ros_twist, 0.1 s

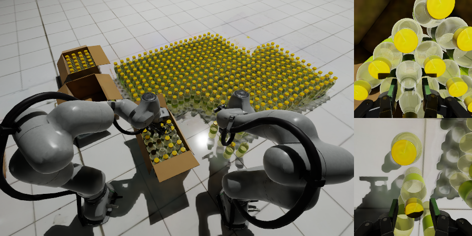R 358 -363 163, -1 0 -100, 58 -82 -1, 56. L 325 76 167, -1 0 -100, -34 -94 0, 46. Camera -236 -65 1104, 59 1 -80, 2 -100 0

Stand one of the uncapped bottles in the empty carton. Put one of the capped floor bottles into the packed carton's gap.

right_twist: {linear: {x: 0.000, y: 0.000, z: 0.000}, angular: {x: 0.00, y: 0.00, z: 0.00}}
right_gripper: {position: 0.016}
left_twist: {linear: {x: 0.000, y: 0.000, z: 0.000}, angular: {x: 0.00, y: 0.00, z: 0.00}}
left_gripper: {position: 0.006}
